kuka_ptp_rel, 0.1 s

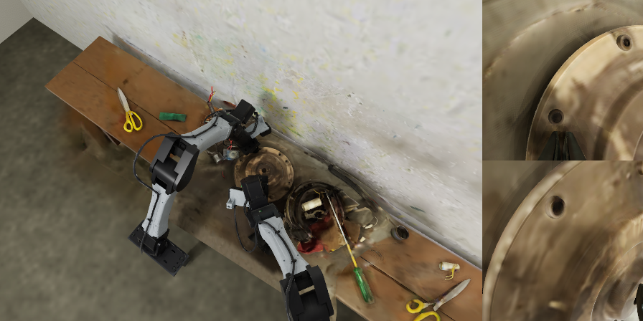R joints 56 134 101 -21 15 -74, 358 146 42, 52 32 -79, 64 47 61, 98. L joints 0 126 94 -40 24 17, 484 243 45, 28 -41 -87, -39 -87 29, 6. Camera 55 1 1056, 33 24 -92, 58 -81 0

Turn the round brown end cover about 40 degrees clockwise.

R: PTP_REL {A1 -0.01, A2 -0.21, A3 0.19, A4 -0.36, A5 -0.04, A6 -0.01}
R: GRIP(98.2)
L: PTP_REL {A1 0.00, A2 -0.07, A3 -0.12, A4 0.24, A5 0.04, A6 -0.02}
L: GRIP(5.2)
